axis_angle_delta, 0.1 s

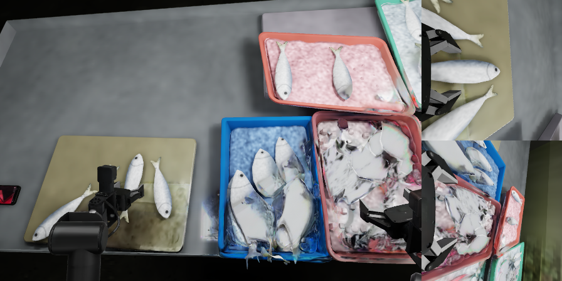R 363 -338 178, 80 18 -57, 24 -97 4, 107. L 416 403 34, 64 -7 -77, -11 -99 0, 80. Camera 149 6 959, 43 12 -90, 5 -99 -11

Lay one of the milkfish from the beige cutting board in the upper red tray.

left position: 0.2 0.0 -0.1; rotation: 0.86 0.15 -0.48 0.1; gripper: 7.6
